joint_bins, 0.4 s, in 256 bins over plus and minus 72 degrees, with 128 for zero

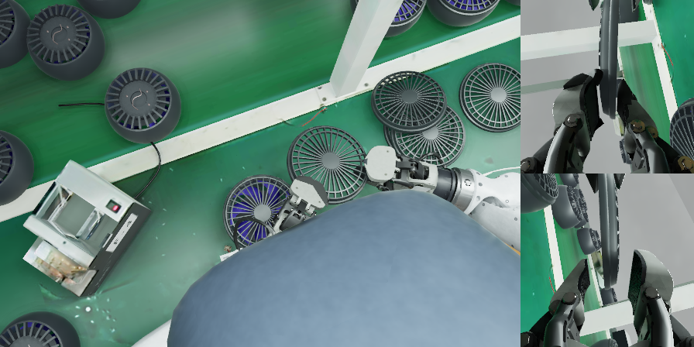R joints -107 -38 66 -88 -117 42 -55, 267 -201 126, 54 82 17, 10 -27 96, 38. L joints 67 -58 -8 -110 159 0 -26, 267 -106 147, 58 -79 -18, -8 16 -98, 12. Camera 182 15 1024, 15 -6 -99, -38 -93 0

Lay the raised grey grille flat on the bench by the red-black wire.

127 129 129 129 130 129 126 106 128 128 128 128 128 128 128 8
